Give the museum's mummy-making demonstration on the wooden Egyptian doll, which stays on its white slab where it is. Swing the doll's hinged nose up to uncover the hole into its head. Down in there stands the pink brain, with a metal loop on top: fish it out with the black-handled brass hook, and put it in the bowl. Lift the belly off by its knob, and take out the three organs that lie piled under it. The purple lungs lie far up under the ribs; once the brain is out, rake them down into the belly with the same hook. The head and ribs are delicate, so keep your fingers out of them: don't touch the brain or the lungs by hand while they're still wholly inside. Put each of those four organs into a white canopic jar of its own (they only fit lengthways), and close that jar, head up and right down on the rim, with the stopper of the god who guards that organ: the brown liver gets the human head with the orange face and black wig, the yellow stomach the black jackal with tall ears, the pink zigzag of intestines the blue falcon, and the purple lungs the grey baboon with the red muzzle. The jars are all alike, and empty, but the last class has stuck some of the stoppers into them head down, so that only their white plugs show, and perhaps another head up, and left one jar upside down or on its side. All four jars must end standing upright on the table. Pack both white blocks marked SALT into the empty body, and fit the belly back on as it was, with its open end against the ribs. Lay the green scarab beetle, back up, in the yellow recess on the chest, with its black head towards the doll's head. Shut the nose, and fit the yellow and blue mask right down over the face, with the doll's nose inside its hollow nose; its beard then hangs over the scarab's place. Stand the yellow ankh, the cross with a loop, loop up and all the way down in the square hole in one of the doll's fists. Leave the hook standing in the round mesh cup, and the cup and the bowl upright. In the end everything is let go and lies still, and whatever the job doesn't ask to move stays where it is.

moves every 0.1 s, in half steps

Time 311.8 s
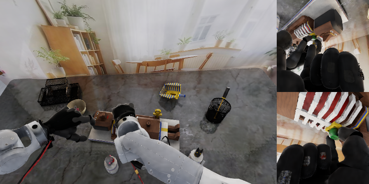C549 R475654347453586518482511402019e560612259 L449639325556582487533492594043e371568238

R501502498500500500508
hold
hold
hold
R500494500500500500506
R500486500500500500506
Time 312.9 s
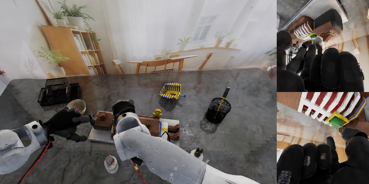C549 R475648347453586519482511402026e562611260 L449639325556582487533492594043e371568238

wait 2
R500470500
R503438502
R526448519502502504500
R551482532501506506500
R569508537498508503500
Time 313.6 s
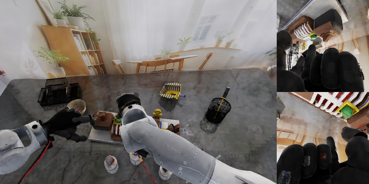C549 R482641351452585519479510403026e566609262 L449639325556582487533492594043e371568238

R568510534500508504500
R570512535500508504500e525504480
R568516534497508505500
R545512522498506503500
R545510522501506503505
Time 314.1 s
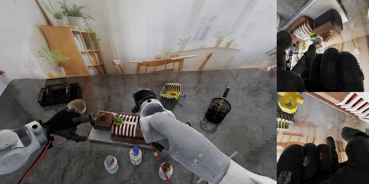C549 R496643359450584521474509404027e572609259 L449639325556582487533492594043e371568238

R552512526500506504505
R570516535498508503500
R547510523499506502500
R547510523501506503500
R553512529498506506500
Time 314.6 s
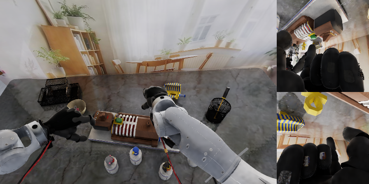C549 R508646365448582523470507405030e575608257 L449639325556582487533492594043e371568238

R572516536498508503500
R547508523
R544506524501506503500
R553508529500506507500
R572514536498508506500
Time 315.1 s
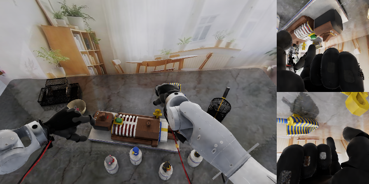C549 R521649372446580525465505406030e578607257 L449639325556582487533492594043e371568238

R549510524499506502500e513488509
R546506525499506502505e512488510
R552508531501504503505
R569512537500508504500
R549506524501506503500
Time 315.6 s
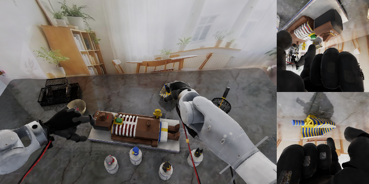C549 R534651379445579527460503408034e580605259 L449639325556582487533492594043e371568238

R546504525501506503500
R553508529500506504500
R564510534500508504500
R546506525500506504500
R536504521501506503500
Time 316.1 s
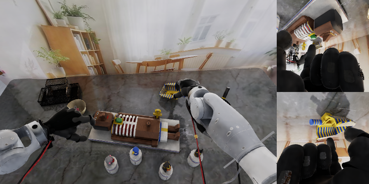C549 R546654385444577529456502410034e581603262 L449639325556582487533492594043e371568238

R532504520
R531504518498504503500
R525502516
R519500515
R514500511501502503500
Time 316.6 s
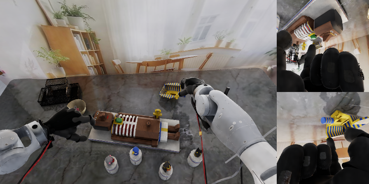C549 R553655388443577529454500411034e580601265 L449639325556582487533492594043e371568238

R513500509
R512500508
R512500508501502503500
R511500509
R506500506
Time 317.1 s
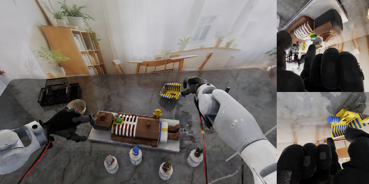C549 R556655390443576530453500412034e580601266 L449639325556582487533492594043e371568238

R502498504
hold
hold
R497498501
R497498501
R497498501
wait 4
R500516500
R497530501
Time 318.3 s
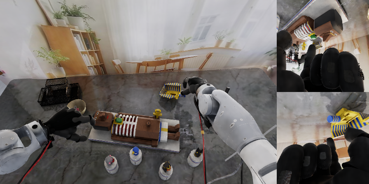C549 R556657390442576531453500412034e579601266 L449639325556582487533492594043e371568238

R498528499
R498522499
R500520500
R500520500
R500518500
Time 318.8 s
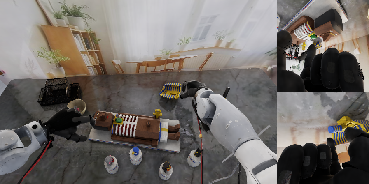C549 R556662390442576531453500412034e576601268 L449639325556582487533492594043e371568238

R500516500
R500516500
R500514500
R500512500
R500508500501500498464
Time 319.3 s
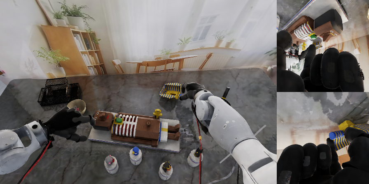C549 R556665390442576531453500412022e574601269 L449639325556582487533492594043e371568238

R500504500501500498464
R500502500498500499493
R501502498498500499493
R501502498500500500493
hold
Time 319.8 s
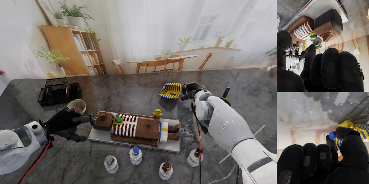C549 R556665390442576531453500412010e574601269 L449639325556582487533492594043e371568238

hold
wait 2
R500492500
R500484500
R500448500
R501418503
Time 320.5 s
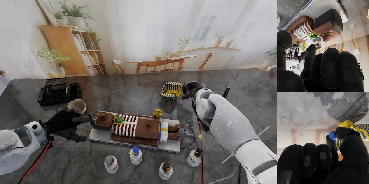C549 R556660389443576530453499412010e577601267 L449639325556582487533492594043e371568238

R500436507
R498472506
hold
hold
R499496502
R499496502
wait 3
R497470493 L506492499510502499500
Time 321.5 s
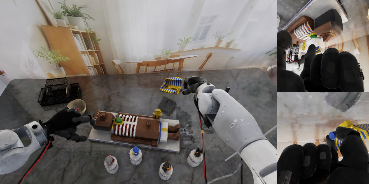C549 R555654390442576531453500412010e580601265 L449638325556582488534491594043e371568238

R491442487 L511482498520504499500
R489438488 L512484496515504498500
R480444480494498506493 L512484496515504498500
R472446470488496511493 L514480497520506499500
R475446479492496509493 L512484496515504498500
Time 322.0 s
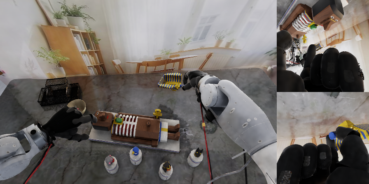C549 R551641385439575526454493412010e586600262 L452634325557582499537476590043e371568237

R470462473486496515493 L514480497517504499500
R460472465476494523493 L518476495524506499500
R457468463474494526493 L520472494525508497500
R459466464475494524493 L519474493525508497500
R458466466475494524493 L519472496525508497500
